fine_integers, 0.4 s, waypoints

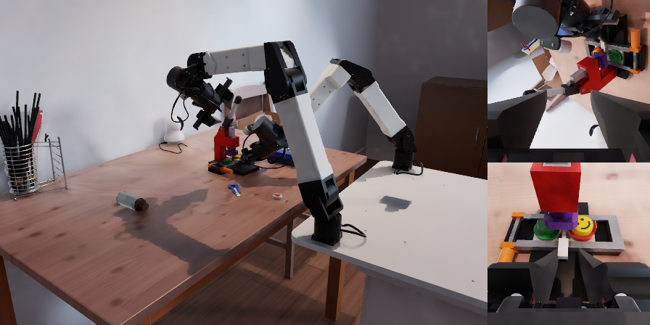R 454 -2 28, 81 -6 -58, -7 -100 1, 26. L 420 146 226, 15 -83 -54, 33 56 -76, 44. Camera -343 1109 502, 55 -77 -33, -81 -58 1
45399,-203,2848,27634,-872,14157,2606,41951,14570,22639,3320,25117,-13122,4417

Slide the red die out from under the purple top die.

45443,-1852,3394,27547,-918,14380,2636,41940,14565,22641,3307,25125,-13135,4484
